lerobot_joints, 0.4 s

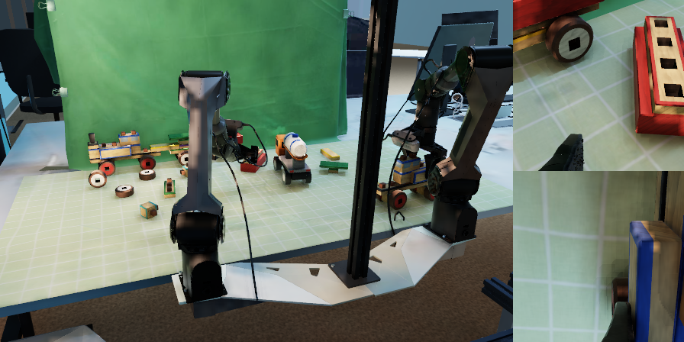R joints -17 70 -38 0 61 -113, 174 -353 89, 1 -4 -100, 99 11 1, 63. L joints -21 113 -59 21 -27 -13, 478 78 82, 77 -48 -42, -54 -84 -3, 96. Camera -689 424 499, 88 -31 -36, -33 -94 0
{"right_j1.pos": -17.1, "right_j2.pos": 69.9, "right_j3.pos": -38.5, "right_j4.pos": -0.1, "right_j5.pos": 60.6, "right_j6.pos": -113.5, "right_grip.pos": 63, "left_j1.pos": -20.9, "left_j2.pos": 113.4, "left_j3.pos": -58.9, "left_j4.pos": 21.4, "left_j5.pos": -27.0, "left_j6.pos": -13.0, "left_grip.pos": 96}

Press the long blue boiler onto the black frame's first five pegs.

{"right_j1.pos": -19.2, "right_j2.pos": 70.7, "right_j3.pos": -38.6, "right_j4.pos": 1.2, "right_j5.pos": 60.6, "right_j6.pos": -116.5, "right_grip.pos": 52, "left_j1.pos": -20.9, "left_j2.pos": 113.4, "left_j3.pos": -58.9, "left_j4.pos": 21.4, "left_j5.pos": -27.0, "left_j6.pos": -13.0, "left_grip.pos": 97}
